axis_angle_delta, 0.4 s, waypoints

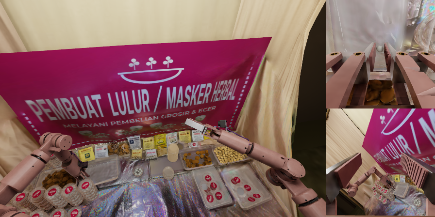R 450 -87 454, 46 88 13, 71 -28 -65, 68. L 458 407 28, 4 -14 -99, -95 -30 1, 15. Base. Camera 57 1 833, 77 0 -63, 1 -100 0

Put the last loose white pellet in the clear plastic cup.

right position: 0.0 0.0 0.0; rotation: 0.91 0.29 -0.28 0.1; gripper: 6.9
left position: 0.0 0.0 0.0; rotation: 0.61 -0.30 -0.73 0.2; gripper: 0.7
base: 0.0 0.0 0.0
